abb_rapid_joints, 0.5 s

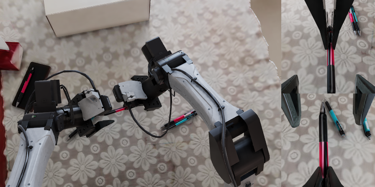R joints 20 119 92 -58 -44 -82, 345 21 117, -18 68 -71, 97 25 0, 8. L joints -4 92 59 -34 46 63, 333 88 136, 22 -74 -64, -97 -26 -3, 67. Camera 99 18 951, 32 -4 -95, -14 -99 0
T_ROB_R: MoveAbsJ [20.2,118.6,92.1,-58.2,-44.3,-82.3], vmax, fine, tool0;
T_ROB_R: g_MoveTo 8.4;
T_ROB_L: MoveAbsJ [-3.7,92.5,59.1,-34.4,46.2,62.7], vmax, fine, tool0;
T_ROB_L: g_MoveTo 66.9;

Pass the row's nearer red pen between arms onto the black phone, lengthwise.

T_ROB_R: MoveAbsJ [20.2,118.6,92.2,-58.2,-44.3,-82.3], vmax, fine, tool0;
T_ROB_R: g_MoveTo 0.0;
T_ROB_L: MoveAbsJ [-4.5,93.2,57.4,-32.3,46.7,61.2], vmax, fine, tool0;
T_ROB_L: g_MoveTo 67.8;
